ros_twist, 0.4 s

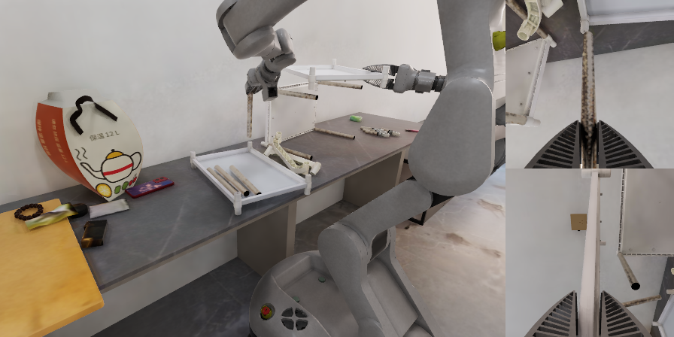R 366 -346 389, 94 32 9, 8 3 -100, 30. L 671 -14 319, 83 -31 -47, 33 94 -5, 21. Camera -281 782 503, 70 -59 -39, -65 -76 0

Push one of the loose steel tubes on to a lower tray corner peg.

right_twist: {linear: {x: 0.000, y: 0.000, z: 0.000}, angular: {x: 0.00, y: 0.00, z: 0.00}}
right_gripper: {position: 0.000}
left_twist: {linear: {x: 0.008, y: -0.006, z: -0.060}, angular: {x: 0.11, y: -0.05, z: -0.04}}
left_gripper: {position: 0.013}
